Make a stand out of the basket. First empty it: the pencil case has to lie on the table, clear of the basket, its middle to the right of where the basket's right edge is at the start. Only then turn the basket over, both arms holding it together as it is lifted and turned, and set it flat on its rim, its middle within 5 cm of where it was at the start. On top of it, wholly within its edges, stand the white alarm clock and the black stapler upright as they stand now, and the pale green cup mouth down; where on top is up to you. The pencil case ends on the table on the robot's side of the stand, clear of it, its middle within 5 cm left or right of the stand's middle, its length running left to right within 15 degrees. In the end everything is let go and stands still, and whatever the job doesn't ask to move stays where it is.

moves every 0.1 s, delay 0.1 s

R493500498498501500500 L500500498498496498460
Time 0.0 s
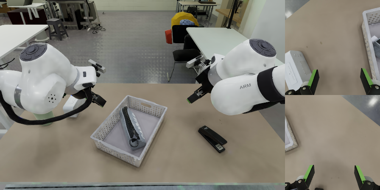C538 R557616389481585549577482561082e605508265 L448621384518587546586508450083e400510262

R487500495497502500500 L500500496496491496460
R471499490494504500500 L500499490492482493461
R463500487491506500500 L500498486489474490470
R448500483488508499500 L500498482487467489480
R442499482486510499500 L500499481485462487489
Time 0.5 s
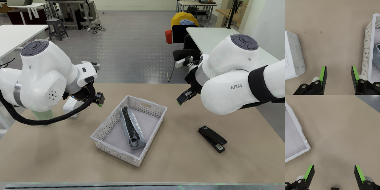C538 R543616383484590541581489557082e601509266 L447622380516590540598491481046e401510259

R438499480486511498500 L501500480485460488500
R439499480486511498500 L501498480485459489500
R439499481487511498500 L500498480486458492500
R438499480487510498500 L500498480486459493500
R440499481487510496500 L500499482489463495500
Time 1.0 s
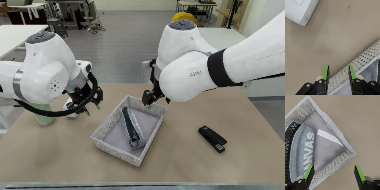C538 R511616371492598519591499541082e592510278 L447622369511596524577477559040e404511252

R442500481487511496500 L500499485490468496500
R452501486490509496500 L500499490494478498500
R462503489492506497500 L500499494496487499500
R478503494496504498500 L501499497499494500500
R487502497498502499500
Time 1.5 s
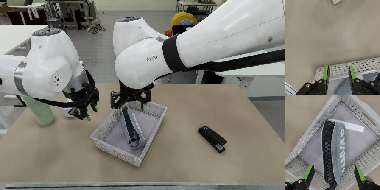C538 R486617362499600501596501527082e582516295 L447622363508599515544483588040e407511249

R497501499
hold
hold
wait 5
R503501500500494500500
R505502499500488500500
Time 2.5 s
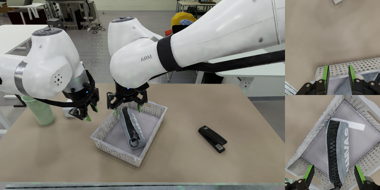C538 R484618361500600500596500528082e580518298 L447621363507599516543483589040e408511248

R505515499500491500500
R504527500500496500500
R501535500
R500534502
R499521501
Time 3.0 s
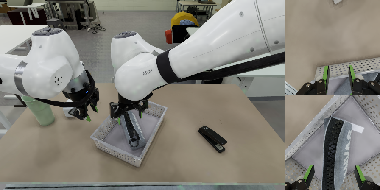C538 R486629361501600499593499538082e579519300 L447621363507599516543483589040e408511248

R500512500
R500503500500500501460
R500502501500500501460
R500501500500500500460
R500500500500500500460
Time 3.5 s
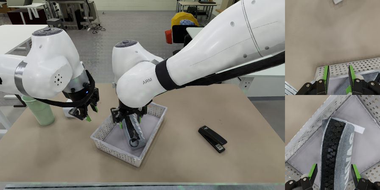C538 R486634361500600500593500538066e578521302 L447621363507599516543483589040e408511248

R500500500500500500460
R501500500500500500460
R502501500500500500460
R501501500500500500460
R501501500500500500460
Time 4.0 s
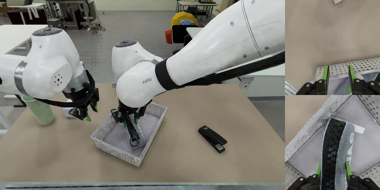C538 R486634361500600500593500538045e578521302 L447621363507599516543483589040e408511248

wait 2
R501496499
R501490499
R500477500
R499465501
R506458508500495500490
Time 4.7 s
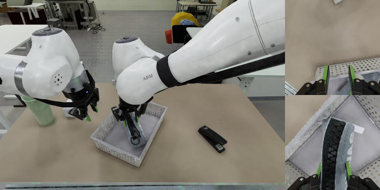C538 R486629361500600500593500537045e580519300 L447621363507599516543483589040e408511248

R513460515500491500490
R525467529499486501490
R533472537499481500490
R541476545499477500490
R542477547500475500490
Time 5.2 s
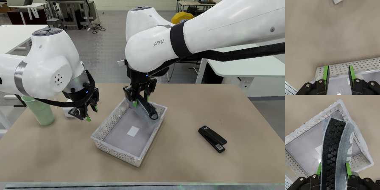C538 R499612375501600500580499560045e585516298 L447621363507599516543483589040e408511248

R542484548499475501490
R542491547499476501490
R540504547499476501490
R540513547500476500490
R540523547500476500490
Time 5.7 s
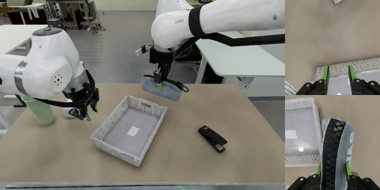C538 R522610400500600500545500590045e590519305 L447621363507599516543483589040e408511248

R539527548501477500490
R537528546501478501490
R535528543501479500490
R526526534500484500490
R518525527500488500490
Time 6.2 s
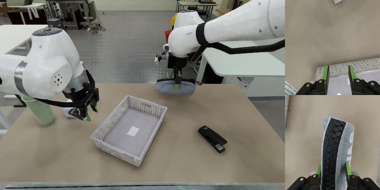C538 R543626423500600500505500600045e594527319 L447621363507599516543483589040e408511248

R506518514500494501490
R502513507501498500490
R499506503
R499503502
R499502501500500500520
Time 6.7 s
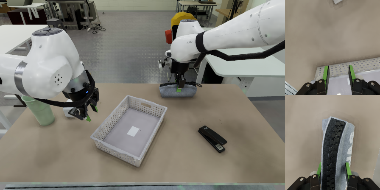C538 R547634428500600500496500600045e595532325 L447621363507599516543483589040e408511248

R499502501500500500520
R499501501500500500520
R499500502500500500513
R499492503501500501505 L503494496
R498488501 L506488492
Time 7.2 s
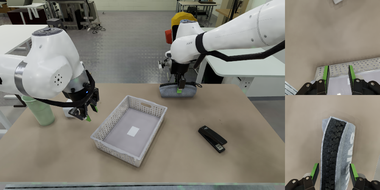C538 R547635428500600500496500600064e595532325 L448621363507599516543483589040e407512247

R494480494499502500500 L515477482
R489474488498504500500 L522472474
R478470478497508501500 L531477463499499499500
R470470470496510502500 L536486457
R462475461495513502477 L541505453500499499500
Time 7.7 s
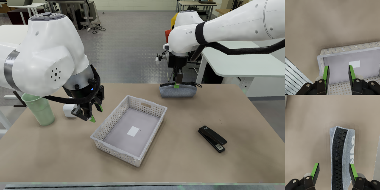C538 R540623422499600498505503600063e594528320 L458611351507599515542483589040e406515235

R457478456494515502477 L542516451500498500500
R456487454494515501479 L538521455
R457493455494515501488 L534517462
R463501462494513501500 L523510475
R469505468495511501500 L515507483
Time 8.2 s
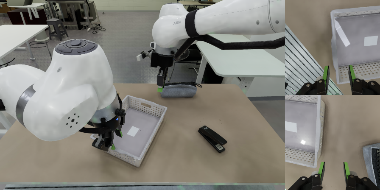C538 R518616400495599488531513594040e589523312 L478618328506599515541483590040e403519227

R480507480497507500500 L507502494
R486507487498504500500 L503501498
R494503495
R498501499
hold
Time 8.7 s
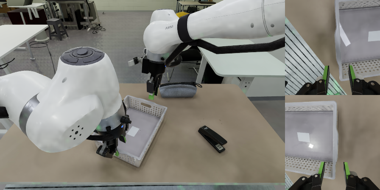C538 R510619391494598484540517590040e587523311 L480619325506599516541483590040e403519226

hold
hold
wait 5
R500507498500501500500 L501507502
R500514496 L500515505
R500523494 L500523507
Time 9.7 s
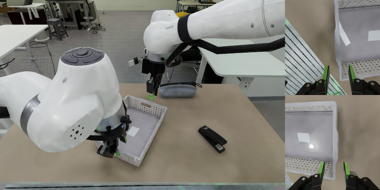C538 R510620391493598484540518590040e587523311 L481620326507599515541483590040e403518228

R500526494501501500500 L500526508
R499520496501501500488 L501519505501501500488
R499514498501501500488 L501514503501501500488
R500505501500500500462 L500505501501500500464
R500502501500500500471 L500502501500500500473
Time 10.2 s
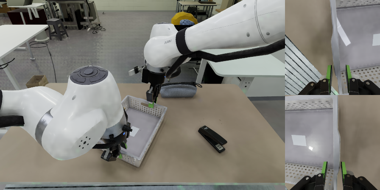C538 R510630388492598484541518589028e587523312 L481630328508599515542483589027e407515234

R500501501500500500472 L500500501500500500474
R499501498500500499481 L501499502501500500484
R498501496500500499485 L501499503501500500485
R498501496499500500485 L501499503501500500485
R498501496499500500485 L500498503501500500485
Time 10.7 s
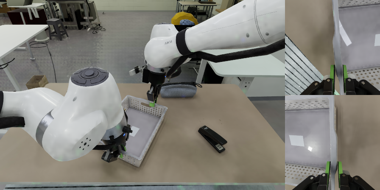C538 R511630390493599485542517589015e587523312 L481630327507599515542484589015e407515235

R498500496 L500498503
R498500496 L500499503
R498500496 L500499503
R498500496 L500499503
R498500496 L500499503
R498500496 L500499503
R498500496 L500499503
R498500496 L500499503
R498499496 L500497503
R498497496 L499495503
R501492494499504500490 L496490505501504500490
R505488492499507500490 L493486506501507500490
R508483490500509500490 L491482509501509499490
R509483489500511501490 L489481509501511499490
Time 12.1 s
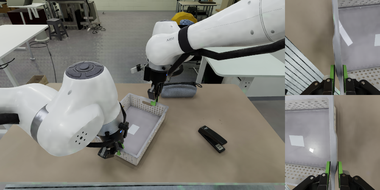C538 R513627389492599485548517586015e588522309 L478627329508599514548484586015e405516233

R510481488499513501490 L486478513500513499490
R511480487499514501490 L485477514500515500490
R511478486499516501490 L486476517501516499490
R511477484498516502490 L486475517502516498490
R510477483494517505490 L487475518505516493490
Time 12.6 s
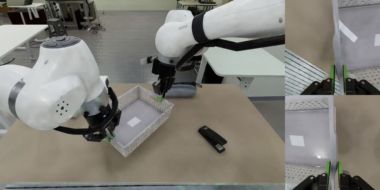C538 R519616384488598487568518571015e591515298 L470617335512599512568483571015e399517231

R509477484490517509490 L488473520507517488490
R507477485483516512490 L490474520506515479490
R505476485479516513490 L491476519503514474490
R503476488473516516490 L494477518499511468490
R503478491470517517490 L496478517495508465490
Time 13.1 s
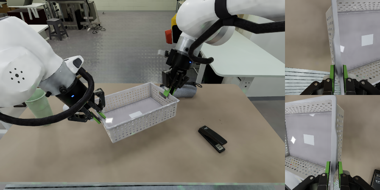C538 R524604376465588468581546537016e596513293 L463604345546588513574455549016e386518231

R502481495465518518490 L498480515490503462490
R501483499464518517490 L498482515486499462490
R501486504463519516490 L500485512482492463490
R501488507461519513490 L501487510479486464490
R500490509460520509487 L501491507476482467490
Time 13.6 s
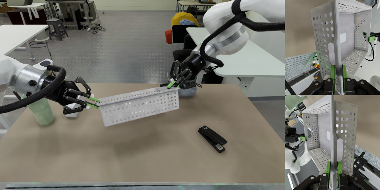C538 R525595374428539442564569468013e601518307 L461595353591541503528432567013e373517245

R499491510460521505488 L499491507473480469488e496500508
R497492510461521499489 L499490508469480474489e498501501
R497493509461519494490 L500490509467482478490
R495494511461515489491 L500492509464487482491
R494496511462511487491 L500493509463490484492
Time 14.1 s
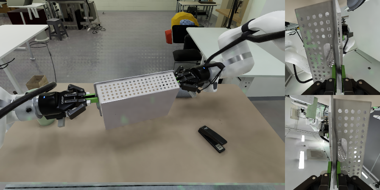C538 R524591379409501459541520411008e605521313 L459592358596502528473480594008e370517248

R493500511462506486492 L499495511462494486492
R493503512462504485492 L500497511462497487492
R494511512464505484492 L501505509463497488492
R494517512465506483492 L501512511463495490493
R495528508467507481492 L500522509463493493493
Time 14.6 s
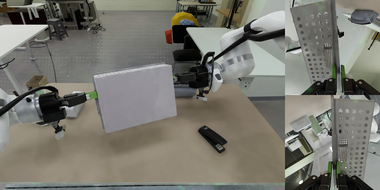C538 R522592385405502469525446420008e604520311 L457594363592503539465554577008e370517249

R496533507469508479492 L501525508464493495492
R497540506473508477492 L501532506465493499493
R498542504476507476492 L502535506467493501493
R499545503479505476493 L502538505470494504493
R499546502481504476493 L503538504472496505493
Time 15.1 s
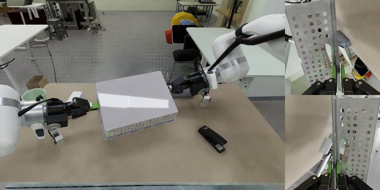C538 R521611389406526477486410459007e601520311 L455613366586527543461589521007e375514256

R500545502485502478493 L503537503475498506493
R500543501489501479493 L503536503478499507493
R500539500493500482493 L504533502483499508493
R501536500496500483493 L504530502487500509494
R501529500499500487493 L504525502492500509494
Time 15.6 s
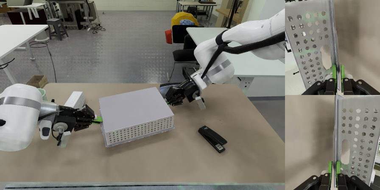C538 R521633390420553473451415480006e597524316 L454634366578554531449584483007e389511271

R500524500502499490493 L504520502496501508493
R502517500502499493493 L504512501498500505493
R503513500501499495493 L503506501499500502493
R504505501501500497514 L501500501500500501514
R506502501501500498510 L499498501500500500510
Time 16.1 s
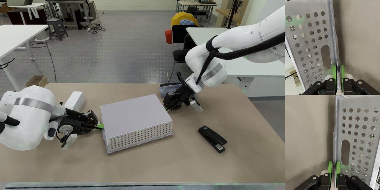C538 R521642390427563473441422478007e594525317 L454643366572564527440577478007e396511276

R515500504500500499510 L490495497500500500509
R522497507 L484493492
R518498507 L487495493
R509499503 L498497496
L505499500
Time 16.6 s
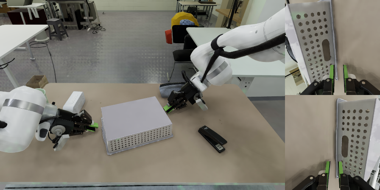C538 R527641392427563473441422479016e596525317 L448642364571565527439576478017e392511273

R502502501 L503499500
R505502502 L502499500
R504501502 L502499499
R502501501 L502499499
hold
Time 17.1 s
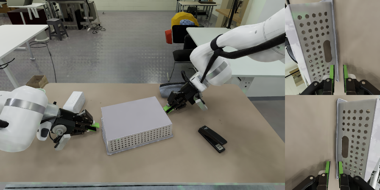C538 R527641392428564473440423479016e596525317 L449642364571565527439576478017e392511273

hold
R502495501 L499494499
R503491501501499500500 L498490499
R507485498506495500500 L494483501505506504500
R510483495510491500500 L493481503510511508500
R515485489518484500500 L493481508517519513500
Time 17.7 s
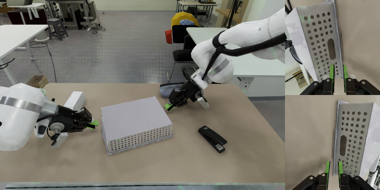C538 R529637392429566474441425470016e596523314 L448637365571566526436575486017e388511269

R518488486525478500500 L494485510522525517500
R521494483529473499540 L494489514523530520500
R521496480531469499540 L495490515524533521500
R520498480530467498540 L494491516523536521540
R521498480528466498535 L494492516522537521540
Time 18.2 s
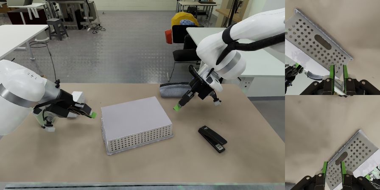C538 R538632384441578478471454416031e598515300 L445629371559578522426542552018e387511265

R521498481527464497526 L494492516520538520540
R520498481526463497518 L494491516519539519540
R520498481524463496509 L494492516517540518540
R520497480522462496500 L494492516515540518536
R521497481520461495500 L494492516513542518527
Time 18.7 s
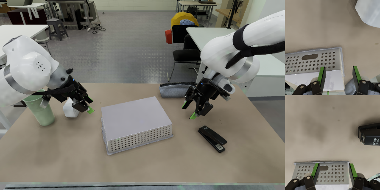C538 R549631374459590484537501407062e599510285 L443624379542590515479493598060e391510268

R521497481519460494500 L494491517512543518518
R520498481517459494500 L494491517510543516509
R520497481516459494500 L494491517508543515500
R522497481514459493500 L484496518506544515500
R522497481512458492500 L475498521505545515500
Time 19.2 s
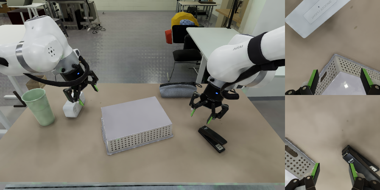C538 R560629365479597492592517465062e602508269 L440619387522597508562480576083e397511275

R520498481510458491500 L461506523502545514500
R520498482508459491500 L452510524501545513500
R517500485506466493500 L453514522499537510500
R514501488504474494500 L460514518499530507500
R509503493502484496500 L476510511499519505500
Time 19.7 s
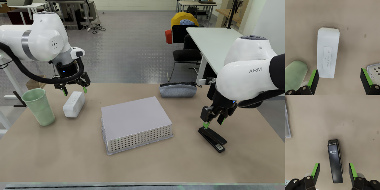C538 R570628356497600499593503537062e605509256 L419624398503600501600497508083e404513286

R504504496500492498500 L486507507499509503500
R501502499500496500500 L496503502500504501500
L497501501
hold
hold
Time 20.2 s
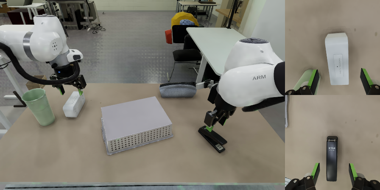C538 R572629355500600500588500548062e606510254 L414626400500600500600500494083e406514290

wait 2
R500502495 L499509500
R499504489 L499518499500501500500
R499515490 L499530500
R499524494 L500534501
R499531499 L500524502
R498530501 L501514502
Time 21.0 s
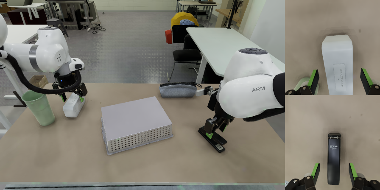C538 R572636351500600500588500548062e606509255 L413638399500600500600500494083e409516293

R498519501 L500503501500501500460
R499511500 L500501501500501500460
R499503500500501500460 L500501501500500500460
R499501500500501500460 L500501501500500500460
R499501500500500500460 L500501501500500500460
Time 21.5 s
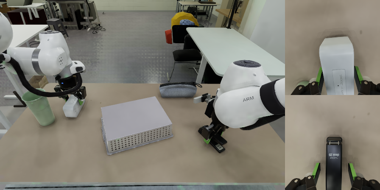C538 R572643351500600500588500548055e604509262 L414639400500600500600500493056e410516295

R500500501500500500460 L500501501500500501460
R500500500500500500460 L500501501500500500460
R500500501500500500468 L500501500500500500460
R500500500500500500469
R500500500500500500469
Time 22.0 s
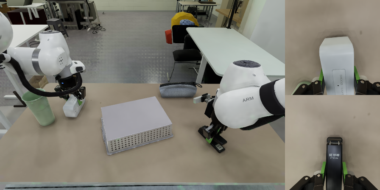C538 R571643351500600500588500548031e604509262 L414639400500600500600500493052e410516295

R500500500500501500469
R500499500 L501495500
R500497500 L502490500
R499493500500499500490 L513477498500505500490
R498489500 L523465495499509500490
R495484500500497500490 L541458491499515500490
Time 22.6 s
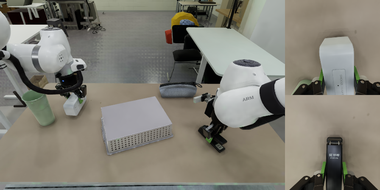C538 R571642352500600500588500548031e604509261 L417635400500600500599500487052e409515293

R492482500499495500490 L549459490500519501490
R487479501499493500490 L559463489500522500490
R485477502500491500490 L560465489500523500490
R481475502500489500490 L562473489500525500490
R479474502500487500490 L565480488500526500490
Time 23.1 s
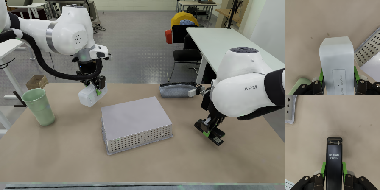C538 R565633353500600500581500559031e605509257 L446616395500600500587500450052e410513287

R475474504500485500490 L567491488499526500490
R473474504500483500490 L568496490499526500490
R474476503499483500490 L568498490500526500490
R475477505499485500490 L566498489500525500490
R479480505500487499490 L550503492499519500490
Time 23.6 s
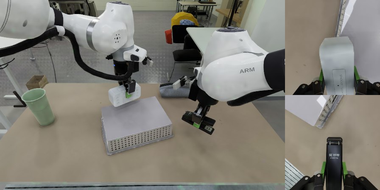C538 R552620354499600500559500580031e606509257 L483614388499600501551501414052e421517289

R481483503500488499490 L537508495499514500490
R485486502500491499490 L518511499500508500490
R489488503499493500490 L509511499500503499490
R493492502500495500490 L500506501
R495494500500496500490 L500502501
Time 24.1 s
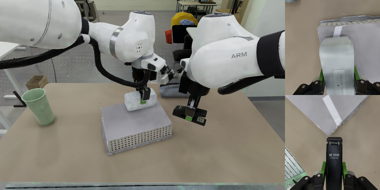C538 R543613356500600500544500590031e605509260 L497620386499600500535500406052e430521293

R498496500 L500501500501500500519
R500497500 L500501500501500500519
R501498500 L500501500501500500519
L499499500500500500512
L500495501
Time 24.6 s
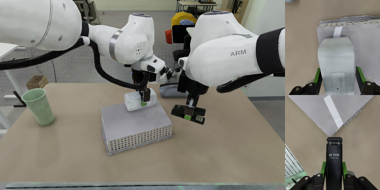C538 R542612356500600500541500591031e605509261 L497622386500600500535500406069e430521293

L499497500
hold
hold
hold
hold
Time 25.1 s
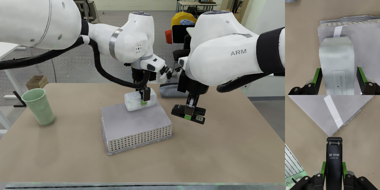C538 R542612356500600500541500591031e605509261 L497621387500600500535500406071e429520293

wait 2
L500494500
L500488500
R492501501500496500490 L493477497501500498500
R484502502500491500490 L485472495501500496500
R464505506500480500490 L468471488503500491512
R452507510500471500490 L457474485505500487512
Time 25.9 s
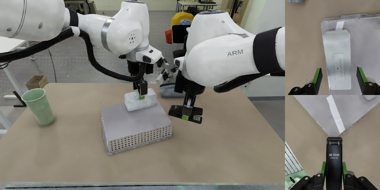C538 R538612356500600501531500595031e603509264 L493611385504600502535500406072e421517287

R440510511499466500490 L443481478506500483509
R438511512499464500490 L437484476506501481500
R449515511500471500490 L435486476507501480500
R461518508500479500490 L436486477508500480500
R482518505500488500490 L436488479507500480500
